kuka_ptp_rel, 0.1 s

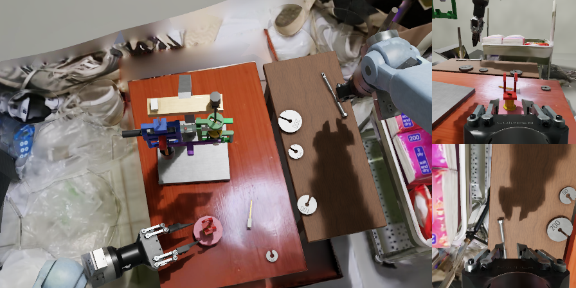R joints 21 46 -92 62 -66 40 -6, 570 -353 87, 18 6 -98, -14 99 4, 22. L joints 61 -55 8 -72 -19 -30 45, 309 33 53, 25 -93 -26, -97 -26 0, 40. Camera 108 6 1352, 30 -4 -95, -13 -99 0

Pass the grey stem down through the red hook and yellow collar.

R: PTP_REL {A1 -0.53, A2 0.72, A3 -0.79, A4 -1.31, A5 -2.57, A6 -1.10, A7 2.43}
R: GRIP(22.2)
L: GRIP(40.4)
